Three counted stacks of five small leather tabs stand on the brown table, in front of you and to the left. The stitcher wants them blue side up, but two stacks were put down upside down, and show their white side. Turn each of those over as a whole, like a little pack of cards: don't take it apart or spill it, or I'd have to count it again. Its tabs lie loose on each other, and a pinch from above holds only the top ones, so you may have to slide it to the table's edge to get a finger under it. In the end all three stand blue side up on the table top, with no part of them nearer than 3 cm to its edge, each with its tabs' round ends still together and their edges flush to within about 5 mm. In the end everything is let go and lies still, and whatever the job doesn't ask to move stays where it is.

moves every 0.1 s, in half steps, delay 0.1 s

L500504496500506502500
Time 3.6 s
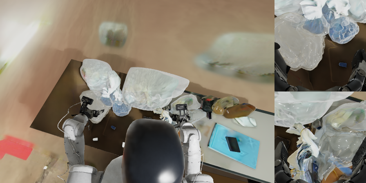C562 R577765352491559580599499512121e586761231 L433764361532555577593497463120e425754240

L500508492500514504500
L493522480499530510494
L490532473497544516494
L484542465497554520490
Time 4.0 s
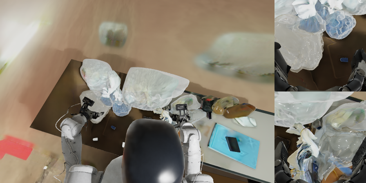C562 R577765352491559580599499512121e586761231 L434767357545558568583503444115e418750239

L484544461497560522493
L481548457495562524490e372408506
L485546459497564522493e333344516
L479558449494566528490
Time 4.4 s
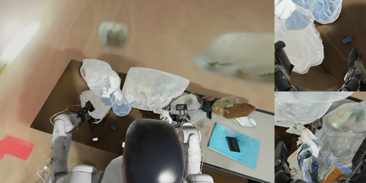C562 R577765352491559580599499512121e586761231 L432773350561565545549514414103e398734243

L483562443492570529493e392314577
L476560441492574531490e435342592
L468558442494576530493e472384592
L464554442494576530490e493420587
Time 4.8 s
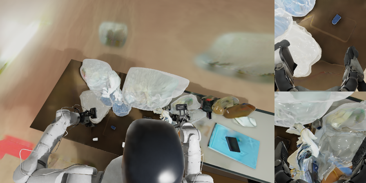C562 R577765352491559580599499512121e586761231 L431784341563576515504517401091e382709255

L466552442496580530493e507456576
L467550444496582532490e514480567
L475546451496580530493e520496561
L487542457498578526490
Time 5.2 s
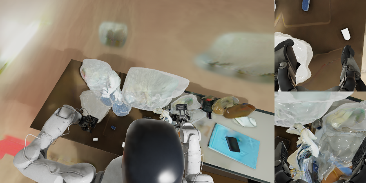C562 R577765352491559580599499512121e586761231 L426794330546587484451510413079e383703267

L492540460497572522493
L494538462497566520490
L492540464497566520493
L496544462497566520490
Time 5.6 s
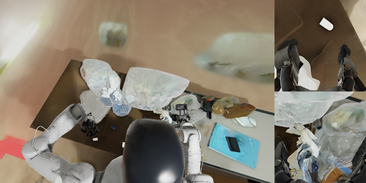C562 R577765352491559580599499512121e586761231 L422803322517592466414496449067e387704276

L498546460497566520493
L498552460497560518492e525496541
L498556466497552516495e527496542
L495536478499538512500
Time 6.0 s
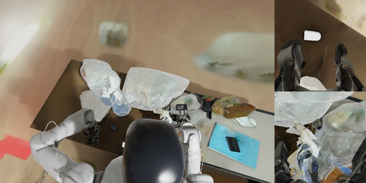C562 R577765352491559580599499512121e586761231 L420814315487592464402482489057e391705282

L499516486498524506500
L502504494500510502500
L504500498e505492510
Le505492510
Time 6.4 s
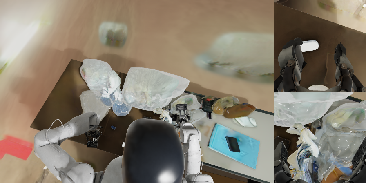C562 R577765352491559580599499512121e586761231 L420816313482592465402480499056e393705285

hold
hold
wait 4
L508504496
L515506491
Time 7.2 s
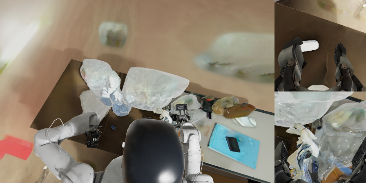C562 R577765352491559580599499512121e586761231 L421816314481592465402480499056e394704287

L517512489
L513518491e515494521
L508518496e518490525
L492516502
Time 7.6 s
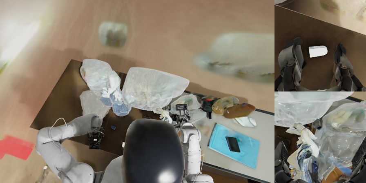C562 R577765352491559580599499512121e586761231 L424819311482592465402481500056e395704288

L494510502
L496504500
hold
hold
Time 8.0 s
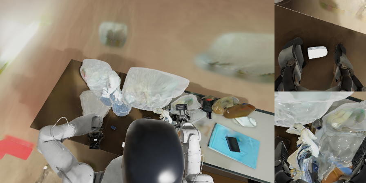C562 R577765352491559580599499512121e586761231 L424820312482592465402480500056e396704290

hold
L498504500
hold
Le507492510
Le507492510
hold
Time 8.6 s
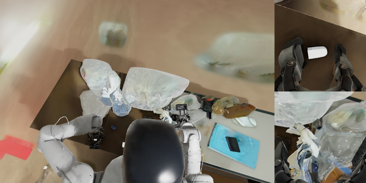C562 R577765352491559580599499512121e586761231 L424820312482592465402480499055e397703291

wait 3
L498504498
L498504498
L498504500e507494510
L498504500e507494510
L498504500
